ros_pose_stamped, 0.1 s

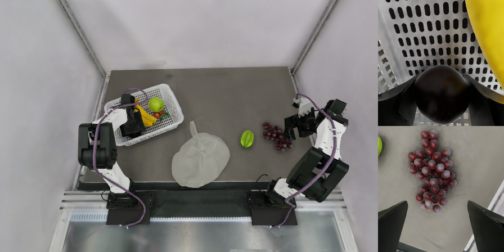R 274 -419 132, 56 24 -79, 39 -92 -1, 86. L 324 323 25, 27 13 -95, 31 -95 -5, 61. Camera -163 18 963, 49 3 -87, 0 -100 -3
right_pose: {position: {x: 0.2736, y: -0.4191, z: 0.1324}, orientation: {x: -0.928, y: -0.189, z: -0.314, w: 0.068}}
right_gripper: {position: 0.0860}
left_pose: {position: {x: 0.3241, y: 0.3227, z: 0.0250}, orientation: {x: -0.977, y: -0.153, z: -0.143, w: 0.046}}
left_gripper: {position: 0.0607}

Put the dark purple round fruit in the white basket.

right_pose: {position: {x: 0.2736, y: -0.4190, z: 0.1324}, orientation: {x: -0.928, y: -0.189, z: -0.314, w: 0.068}}
right_gripper: {position: 0.0864}
left_pose: {position: {x: 0.3338, y: 0.3190, z: 0.0323}, orientation: {x: -0.973, y: -0.164, z: -0.159, w: 0.032}}
left_gripper: {position: 0.0197}
